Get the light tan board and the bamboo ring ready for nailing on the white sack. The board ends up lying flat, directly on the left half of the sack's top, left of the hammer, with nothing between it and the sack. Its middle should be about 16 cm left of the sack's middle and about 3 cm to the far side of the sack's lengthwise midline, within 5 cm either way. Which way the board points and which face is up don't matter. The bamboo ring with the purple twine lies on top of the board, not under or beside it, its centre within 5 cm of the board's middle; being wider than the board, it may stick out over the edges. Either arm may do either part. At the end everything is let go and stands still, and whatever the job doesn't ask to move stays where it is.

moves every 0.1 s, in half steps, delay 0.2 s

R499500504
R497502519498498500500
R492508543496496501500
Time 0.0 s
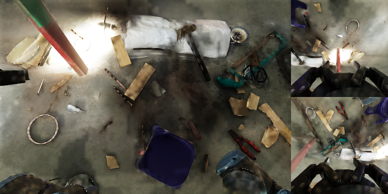C575 R618589295498588548400499498087 L415593291499589545400499500088

R485512570494494501500
R473522596494492501500
R454532619494490501500
R428548638492488500500
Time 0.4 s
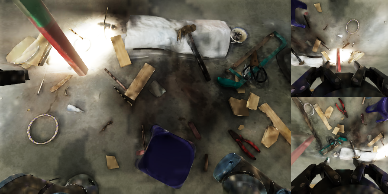C575 R616591304496589546400498496087 L415593291499589545400499500088

R395562653492488500500
R359582660493488498500
R319602656496486499500
R283620642495486497500
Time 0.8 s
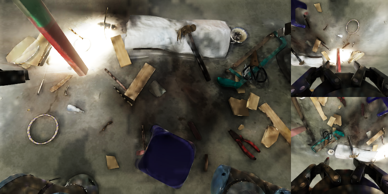C575 R602601330493591541401497488087 L415593291499589545400499500088

R250636620498486499500
R334590567500492498500
R322600546500492498500
R287618532501492498500
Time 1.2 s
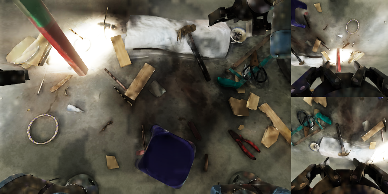C575 R563622355491592538402498480087 L415593291499589545400499500088

R309606522500492498500
R320604499502494500500
R303614480502492500500
R325602479502494500500
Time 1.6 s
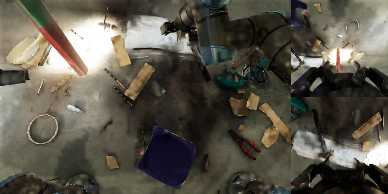C575 R530641360490592538403499476087 L415593291499589545400499500088

R349594466502494500500
R350596454504494501500
R318618435504492501500
R372588444
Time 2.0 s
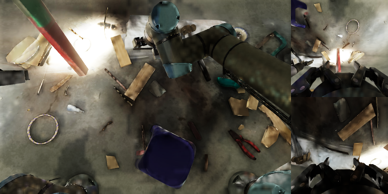C575 R499660355488591539404500472087 L415593291499589545400499500088

R423552464
R467522484
R491504498
hold
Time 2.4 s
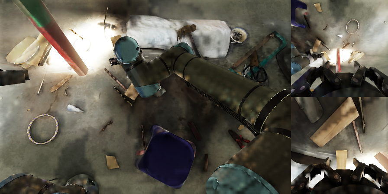C575 R476674346487591540405500469087 L415593291499589545400499500088

hold
hold
R497512505500498500488
R496524509500496500488
R495530514500496500489
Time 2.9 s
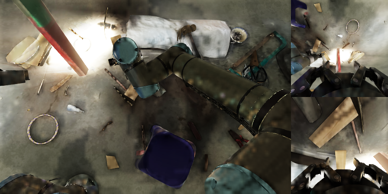C575 R476675346487591540405500469087 L415593291499589545400499500088

R496530516
R496528516500498500500
R495530514500496500500
R495524512
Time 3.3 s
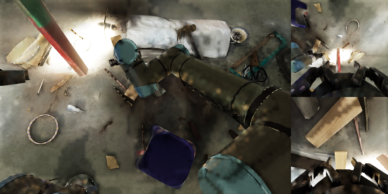C575 R475680348487591540405500467075 L415593291499589545400499500088

R495526512
R495526514
R498520509
R498516509
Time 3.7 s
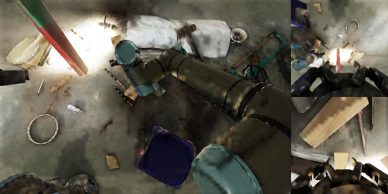C575 R474685350486591539406500466075 L415593291499589545400499500088

R496518507
R496520509
R498514507
R499506502500500502460
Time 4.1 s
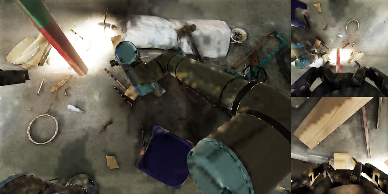C575 R474688352486591539406500466075 L415593291499589545400499500088

R500502500500500502460
R500502500500500500460
R500500500500500500460
R500500500500500500460
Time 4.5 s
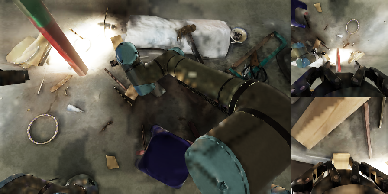C575 R473690352485591540406500466058 L415593291499589545400499500088

R500500500500500500460
R501500498500500500460
R501502498
R500500500
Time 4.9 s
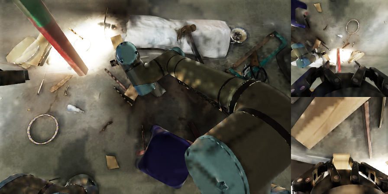C575 R473689353485591540406500466057 L415593291499589545400499500088

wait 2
R500490498
R498480499
R489474497
R480472495
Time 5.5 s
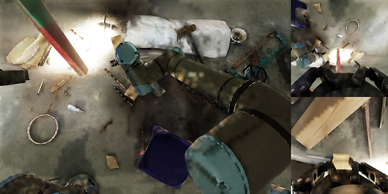C575 R473689352486591540406500466057 L415593291499589545400499500087

R475474492
R475474492
R473474492
R473474492
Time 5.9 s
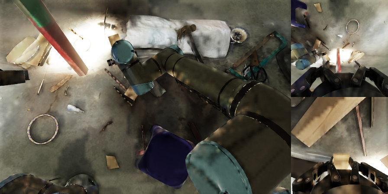C575 R470685351486591539406500466057 L415593291499589545400499500087

R473474492
R477476491
R486482495
R496490499
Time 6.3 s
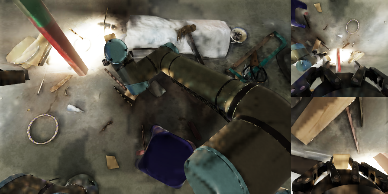C575 R466682350486591539406500466057 L415593291499589545400499500087

R498494500
R498494500
R498494500
R500494500
R500494500
R500496500
hold
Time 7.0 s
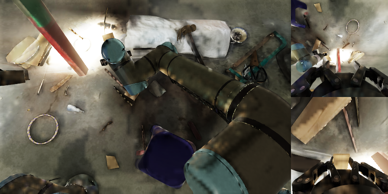C575 R464681349486591539406500466057 L415593291499589545400499500087

hold
R499450502
R499360502
R500322502
R500382500
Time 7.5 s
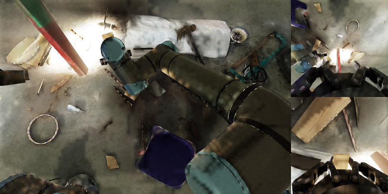C575 R464675349486591539406500466057 L415593291499589545400499500087

R500466500
R500500500
hold
hold
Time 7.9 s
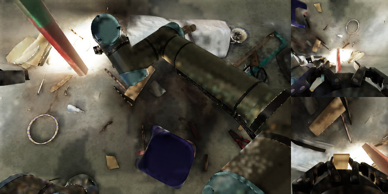C575 R464657349485591540406500466057 L415593291499589545400499500087

R527500516
R596498554
R681494592
R733490605
R727490586
R663492555
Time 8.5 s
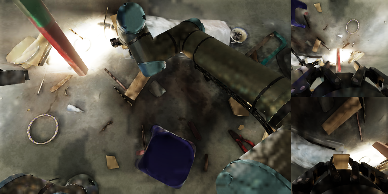C575 R486656360486591540406500466057 L415593291499589545400499500087

R576496524
R518500506
hold
hold
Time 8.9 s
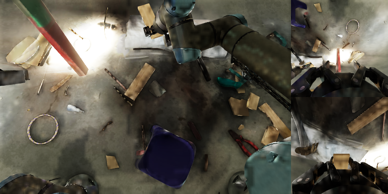C575 R512655370486591540406500466057 L415593291499589545400499500087

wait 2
R500508498
R500518498
R500526500
R500530500
R500522500
R500516500
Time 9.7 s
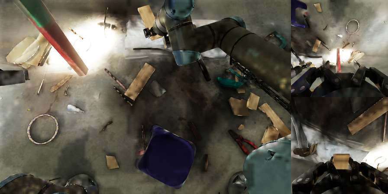C575 R512658370485590540406500466057 L415593291499589545400499500087

R500514500
R500512500500500498519
R500510500500500498519
R500506500500500500519
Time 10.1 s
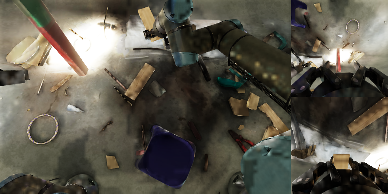C575 R512660370485590540406500466057 L415593291499589545400499500087

R500504502498500500513
R500492500
R502478501
R502468501
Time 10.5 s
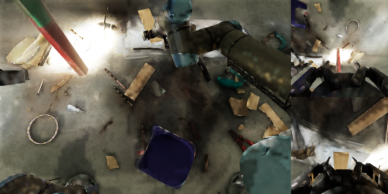C575 R512661369486591540406500466076 L415593291499589545400499500087

R500462502
R500464502
R500472502
R500486502
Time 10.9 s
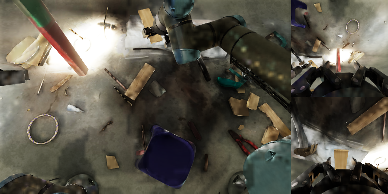C575 R512656369486591539406500466076 L415593291499589545400499500087

R500494502
hold
hold
hold
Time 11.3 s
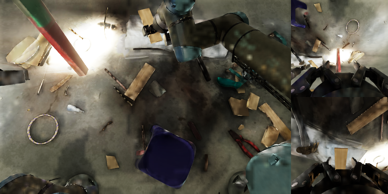C575 R512653369486591539406500466076 L415593291499589545400499500087

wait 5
R511496501
R542486502497500495500
R589470502489500490500
R633456497482502486500
R664438489478502487500
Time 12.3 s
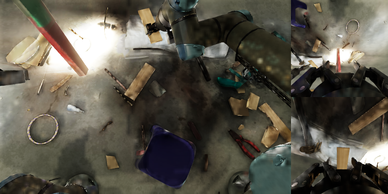C575 R516651370487592538406501466076 L415593291499589545400499500087

R681430472476502486500
R691422455472500489500
R688420435471500491500
R674422422471500493500
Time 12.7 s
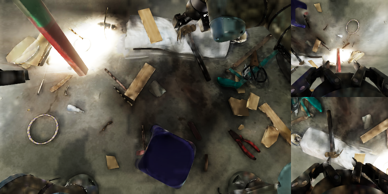C575 R547640366496597524406504466076 L415593291499589545400499500087

R652428416474500494500
R622436419479500497500
R590450432484500500500
R553468456490500501500
